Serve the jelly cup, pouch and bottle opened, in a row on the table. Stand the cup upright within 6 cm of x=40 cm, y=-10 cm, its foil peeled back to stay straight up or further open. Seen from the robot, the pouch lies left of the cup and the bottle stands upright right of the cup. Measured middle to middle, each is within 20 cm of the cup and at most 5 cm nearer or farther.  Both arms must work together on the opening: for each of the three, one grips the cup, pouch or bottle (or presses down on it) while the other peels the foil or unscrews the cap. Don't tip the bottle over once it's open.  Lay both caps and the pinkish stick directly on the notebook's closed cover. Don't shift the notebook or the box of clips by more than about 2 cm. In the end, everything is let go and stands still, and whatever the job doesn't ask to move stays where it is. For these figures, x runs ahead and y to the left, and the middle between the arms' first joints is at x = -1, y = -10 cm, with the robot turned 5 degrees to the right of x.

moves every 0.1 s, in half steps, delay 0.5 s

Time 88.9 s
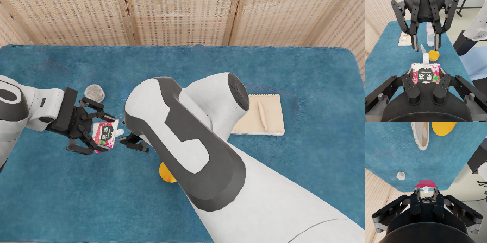C569 R464659306429570504492497400041e543556209 L455670308571570492489500401070e428553218

R495502504
R496502502
hold
hold
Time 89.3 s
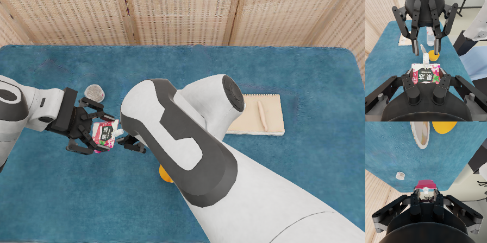C569 R463661307429570504492497400041e543557210 L455670308571570492489500401070e428553218

hold
hold
hold
hold
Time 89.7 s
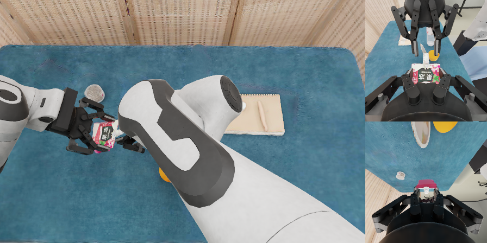C569 R462661307429570504492498400041e542557210 L455670308571570492489500401070e428553219

R499502503498500501489
R497506503498500501489
R495506504498500501487
R496504502498500501495
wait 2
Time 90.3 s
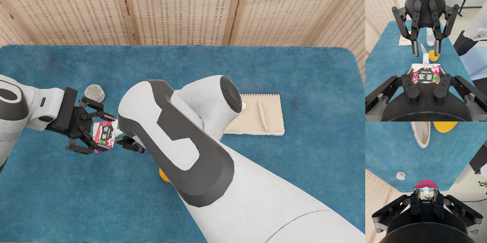C569 R462661307429570505492498400039e542557211 L455670308571570492489500401070e428554219

hold
hold
hold
hold
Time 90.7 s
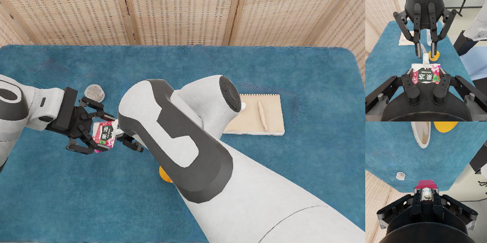C569 R462662307429570504491497400025e542557211 L455670308570571492489500401070e428554219

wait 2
R500500500499500498475
R500500500499500498475
R500500500499500498477
R500500500499500498484
R500500500499500498484
R500500500499500498484
hold
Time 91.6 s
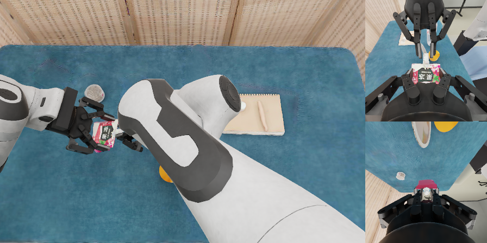C569 R462662307429570504491497400016e542557211 L455670308570571492489500401069e428554219

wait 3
R500500500533466497490
R500500500566434497490
R502500499591410495490
R502500499575426497490
R501498497581418497490
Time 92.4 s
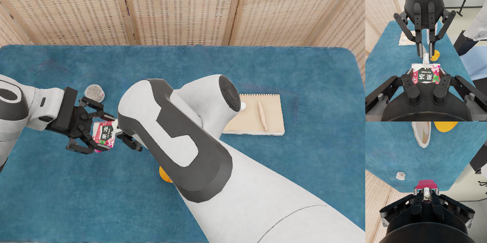C569 R462662307429570504491497400016e542557212 L455670308570571492489500401069e428554219

R501498497591408495490
R501498497602398495490
R501498497578422496490
R501498497581418497490
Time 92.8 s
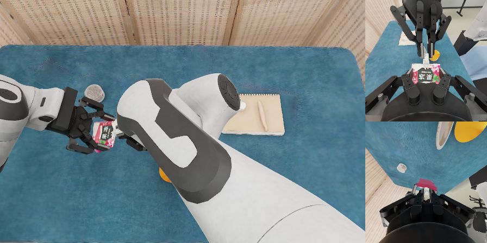C569 R462662308429571504528533410016e542557212 L455670308570571492489500401069e428554219

R501498497592408497490
R501498497600398496490
R501500497579422498490
R503500497583418496490
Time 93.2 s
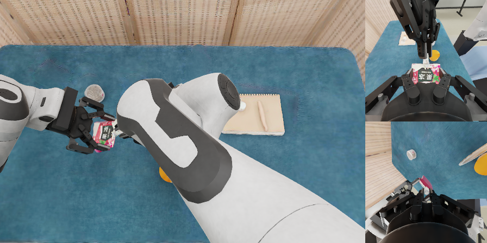C569 R462661308430571504558561446016e543557212 L455670308570571492489500401069e428554219

R507494495559442497490
R511490495539462499490
R522480495520480501490
R532470493511488500490
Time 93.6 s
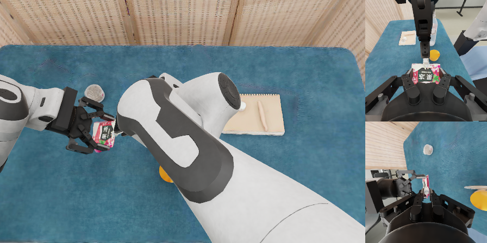C569 R462661308430571504571570509016e543557212 L454670308570571493490500401069e428554219

R532470493507492501490
R529474492505494502490
R523480493505496502490 L500500496
R518486492 L502500495
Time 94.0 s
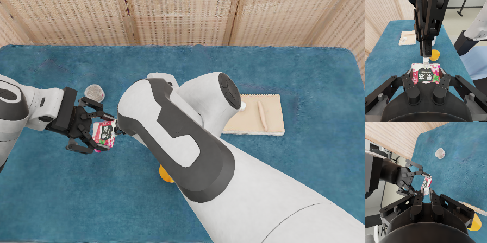C569 R462661308429571504567565534016e543557212 L454670308570571493490500401069e428554219

R516488491 L502500495
R514490492 L500502496
R514488492 L500502496
R514488492 L500500496
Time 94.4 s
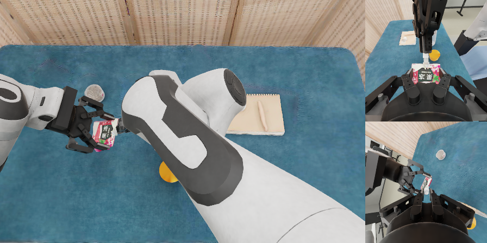C569 R464659308429571503567565536016e544557210 L454670309570571493490500401069e428554219

R514488492 L500502496
R514488492 L500502496
R514488492 L500502496
R514490492 L500500496
R510492494 L500500496
R505498491 L500500496
R500502489
R499506487
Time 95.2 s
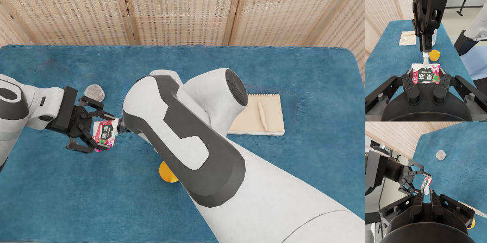C569 R465658308430571504567564537016e544556210 L454670309570571493489500401069e428554219

R499508487 L494496502
R499508487 L494496502
R499508487 L494496502
R498506490 L494496502
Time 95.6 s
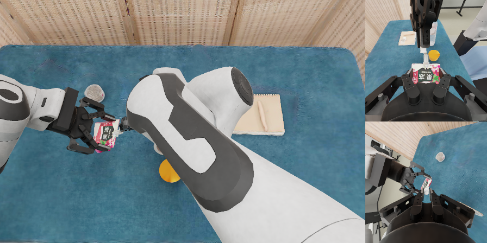C569 R466656309430571505567564539016e545556208 L455671308570571492489500401069e428554219

R497502493 L494496502
R497500497 L494496502
R497498497 L494496502
R497498499 L496496502
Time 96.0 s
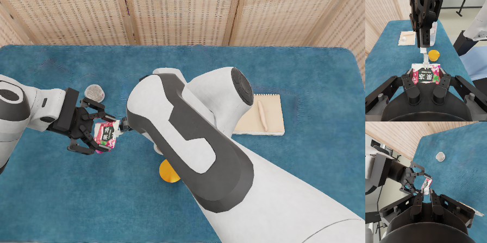C569 R466657308429571504566564539016e545556208 L455671308570571492489500401069e428554219

R497498499 L496496502
R497498499 L498496501
R497498499
R497498499
